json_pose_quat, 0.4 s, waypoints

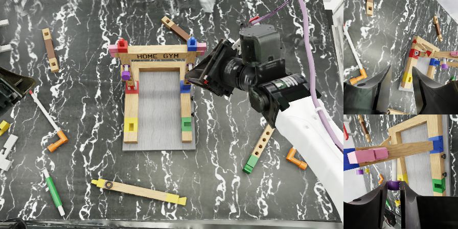R 380 -76 192, 55 54 -64, -14 -70 -70, 18. L 318 279 238, 82 -9 -57, 33 -74 59, 29. Camera 61 -27 803, 34 0 -94, 4 -100 2
{"right": {"position": [0.380, -0.076, 0.192], "rotation": [0.349, -0.888, 0.173, -0.244], "gripper": 0.018}, "left": {"position": [0.318, 0.279, 0.238], "rotation": [0.205, 0.833, 0.300, 0.416], "gripper": 0.029}}

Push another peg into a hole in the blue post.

{"right": {"position": [0.391, -0.076, 0.191], "rotation": [0.344, -0.889, 0.176, -0.246], "gripper": 0.004}, "left": {"rotation": [0.205, 0.833, 0.300, 0.417]}}
